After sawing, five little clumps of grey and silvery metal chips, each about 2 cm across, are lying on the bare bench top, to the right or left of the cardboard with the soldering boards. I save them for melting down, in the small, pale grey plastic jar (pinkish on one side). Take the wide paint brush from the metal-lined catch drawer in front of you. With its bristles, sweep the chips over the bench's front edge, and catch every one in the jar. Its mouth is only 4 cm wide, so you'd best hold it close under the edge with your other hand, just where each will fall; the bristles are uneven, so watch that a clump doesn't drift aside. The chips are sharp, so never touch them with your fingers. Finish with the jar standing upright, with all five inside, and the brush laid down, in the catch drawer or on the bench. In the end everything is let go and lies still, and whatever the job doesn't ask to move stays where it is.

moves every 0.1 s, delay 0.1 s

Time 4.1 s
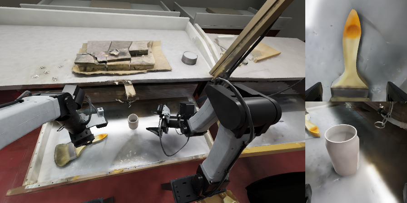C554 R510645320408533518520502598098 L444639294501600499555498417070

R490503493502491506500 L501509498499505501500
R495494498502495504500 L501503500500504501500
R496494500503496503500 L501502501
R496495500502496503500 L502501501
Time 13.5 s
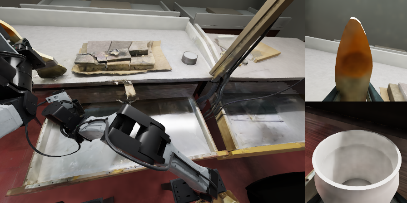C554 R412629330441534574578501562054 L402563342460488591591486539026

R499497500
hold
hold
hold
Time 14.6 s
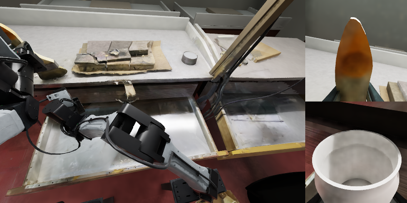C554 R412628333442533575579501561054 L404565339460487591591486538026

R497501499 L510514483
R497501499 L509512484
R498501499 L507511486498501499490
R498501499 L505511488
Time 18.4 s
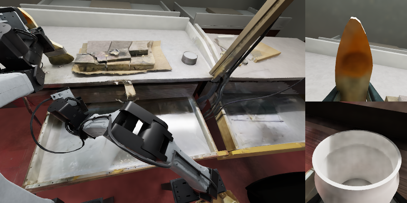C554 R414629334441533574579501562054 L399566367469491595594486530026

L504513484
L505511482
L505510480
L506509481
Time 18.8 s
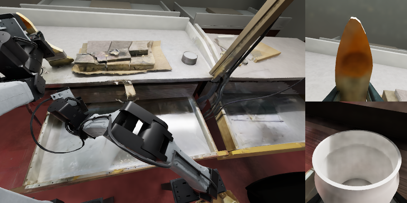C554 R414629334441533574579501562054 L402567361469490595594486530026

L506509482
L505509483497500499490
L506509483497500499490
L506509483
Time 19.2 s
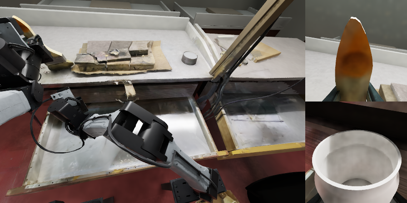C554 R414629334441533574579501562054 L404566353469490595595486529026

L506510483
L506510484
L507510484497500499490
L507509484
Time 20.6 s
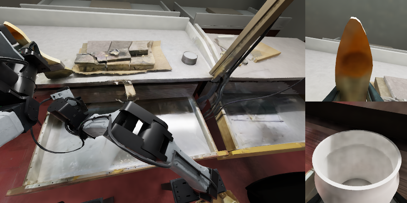C554 R414628334441533574579501562054 L409564341469488595595486529026

L499512503496500499490
L498511503497500499490
L498510503
L498509503
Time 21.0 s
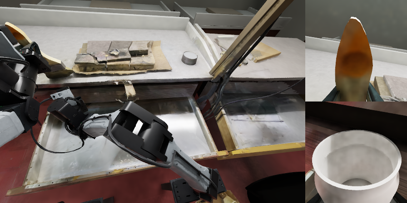C554 R414628334441533574579501562054 L409565341470489595595486529026

L498509502
L499507502
L499506501
L499505501
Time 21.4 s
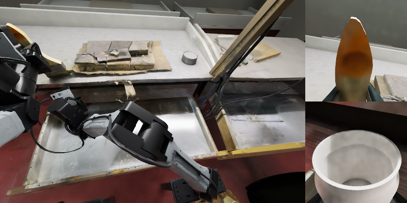C554 R414628334441533574579501562054 L409565341470490595595486529026

L499505501
L499504501
L500502500
hold
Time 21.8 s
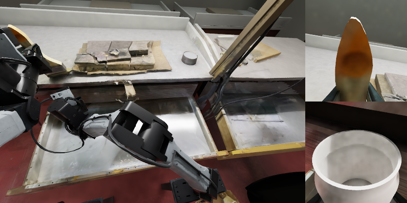C554 R414628334441533574579501562054 L409567342469491595595486529026

hold
hold
L502498497
L503495494
L504493492
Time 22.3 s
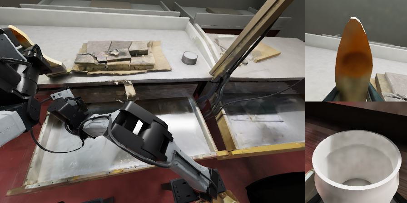C554 R414628334441533574579501562054 L409567342469492595595486529026

L504488490
L504484491503500501490
L503480492504500502490
L503478493505500502490
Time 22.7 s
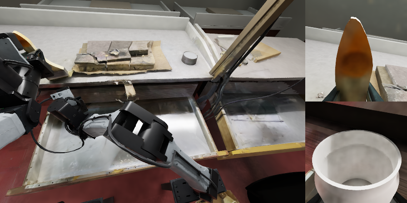C554 R414628334441533574579501562054 L409571341469497595594486530025

L503478493506500502490
L503477493506500502490
L503477493506500502490
L502479495505500502490
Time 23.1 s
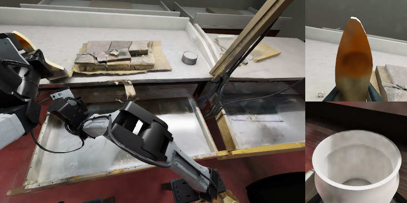C554 R414628334441533574579501562054 L410569340470495595594486530025

L501485497504500501490
L500490499
L500492499
L500492499
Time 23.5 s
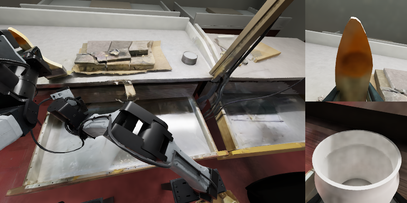C554 R414628334441533574579501562054 L410567339470494595595486529025

L500493500
L500494500
L500495500
L500496500
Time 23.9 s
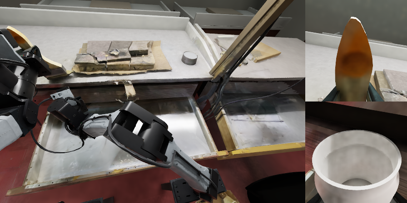C554 R414628334441533574579501562054 L410566339470493595595486529025

L500496500
L500496500
L500496500
L500496500
L500497501
L500497501
L500498501
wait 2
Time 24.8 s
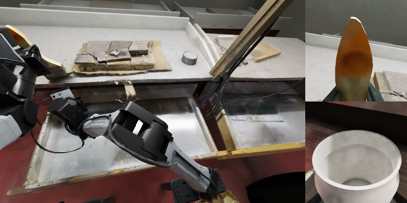C554 R414628334441533574579501562054 L410566339470492595595486529025

hold
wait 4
L501504496
L503508491
L505510487
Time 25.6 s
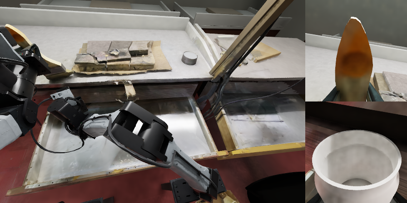C554 R414628334441533574579501562054 L410565339470491595595486529025

L506515483
L506516483
L506516483
L506516483497500499490
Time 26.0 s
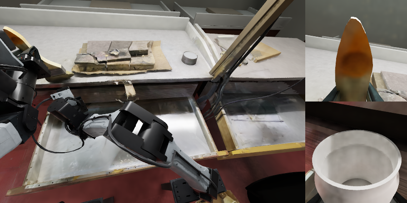C554 R414628334441533574579501562054 L412565335470489595595486528025

L506516483497500499490
L503504489497500499490
L501492494496500499490
L499477498497500499490
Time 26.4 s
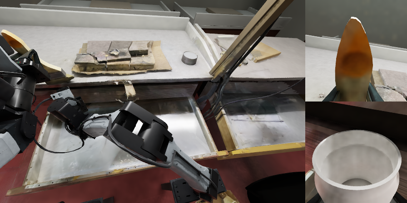C554 R414628334441533574579501562054 L414565331471491595595486528025

L498461501
L492461514
L485464526505499502490
L477481542503498501490
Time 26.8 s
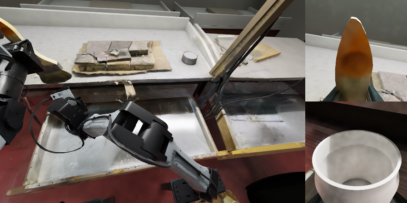C554 R414628334441533574579501562054 L413556334471493595595486528025

L472500551
L471502553500498500490
L469497551501497501490
L471493542503497501490
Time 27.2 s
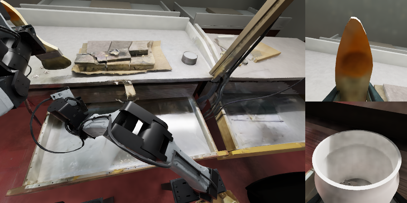C554 R414628334441533574579501562054 L406556352470495595595486529025

L474493535503497501490
L481495519502497501490
L486495507
L489494500
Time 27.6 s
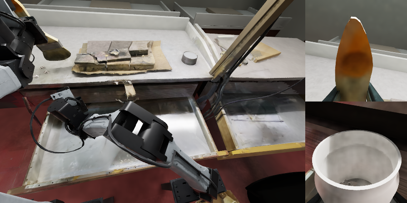C554 R414628334441533574579501562054 L401556363470494595595486529025

L490494499
L490496499
L490498499
L492498500
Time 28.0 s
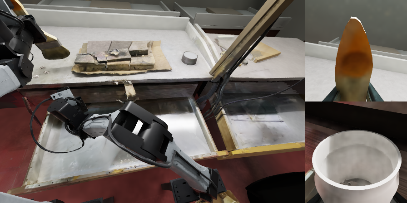C554 R414628334441533574579501562054 L401555363469493595594486530025

L495500500
L498500500
hold
hold
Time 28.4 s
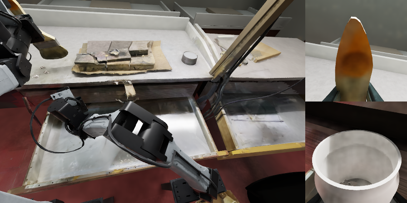C554 R414628334441533574579501562054 L399555363468493594594486531025

hold
R497500492 L487500501499494499490
R493500484 L475500503497488499490
R485500487 L465504501496482498490
R476499489 L460508499495478498490
R477499499 L478517491496484499490
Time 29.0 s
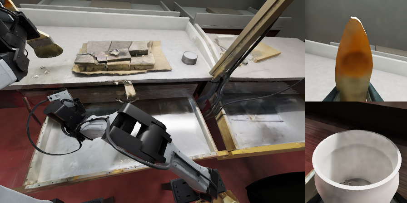C554 R411628331442533574579501562054 L392554365458495591590485541025

R484500509 L496523484498491500490
R492500509 L510529479498497500490
R497500505 L519534477496500499490
R500500503 L517515480
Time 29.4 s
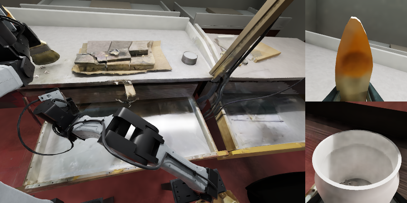C554 R405628331441533574578501562054 L388563361448497586585486551025

R501501502 L514500485
R501501502 L511500491
R501502502 L510501493
R501502502 L511500493
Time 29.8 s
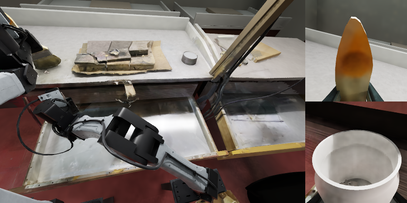C554 R405628331441533574578501562054 L389565359448497585585486551025

R501501502 L509500495
R501501502 L505499497
R501500502 L501499498
hold
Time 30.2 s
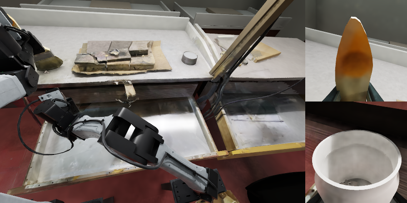C554 R405629332441533574578501562054 L392565357449497586585486550025

hold
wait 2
R499499500 L502506497
L504512494
L507514489
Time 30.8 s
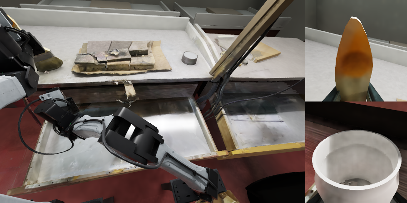C554 R405629332441533574579501562054 L392565356449497586585486550025

L510516487499501499490
L513515484
L515514482497502499490
L515513481498502499490
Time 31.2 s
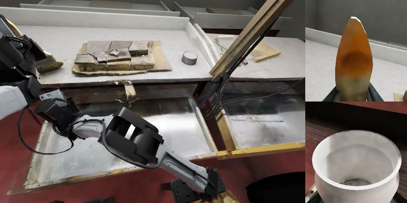C554 R405628332441533574579501562054 L396566350450495586586486549025

L515512480498502499490
L516514481497503499490
L516514481497503499490
L515514483497503499490
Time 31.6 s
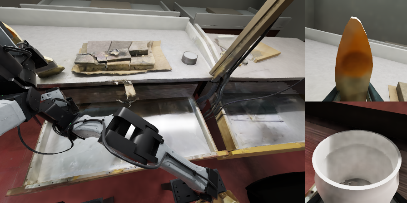C554 R405628332441533574579501562054 L401566342451495587587486548025

L514514486497503499490
L512514489497502499490
L511514491496502499490
L511514491496502499490
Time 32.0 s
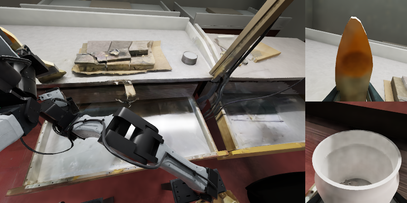C554 R405628332441533574579501562054 L405565336453494588588486546025

L510514491496502499490
L506501496496502499490
L502488502496501498490
L498472507497501499490
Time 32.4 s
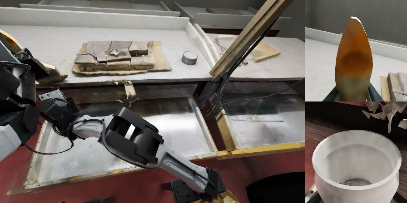C554 R405628332441533574579501562054 L408565331454496589588486545025

L495455511
R496500492 L478460520505502501490
R492499485500498500490 L462467529509503503490
R484499483500494500490 L448489540507505503490
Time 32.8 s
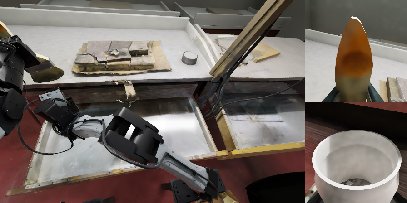C554 R405629332441533574579501562054 L405554334454495588588486545025

R477499483500490501490 L445506546504507502490
R472499486500487501490 L448507545504509502490
R472501489500486500490 L452502542506510502490
R476501496500489499490 L474508521505508501490
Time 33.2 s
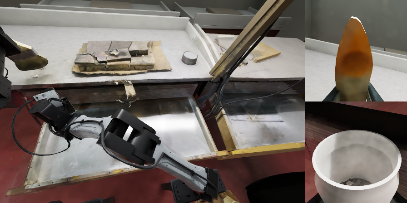C554 R399628330436532570574503567054 L386556345455490589589487544025

R479501502501492499490 L493517502504507500490
R486499500501495500490 L507524489502505499490
R493499500501496500490 L509535483499504498490
R498499500 L505520487499502498490
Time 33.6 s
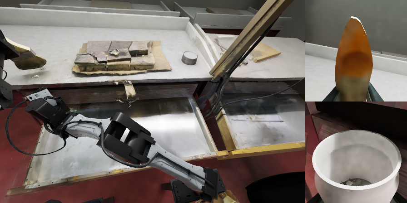C554 R393629329431533565569503572054 L383561346460485590591487539025

R499498500 L501504493
L499498497
L498501499
L497502499
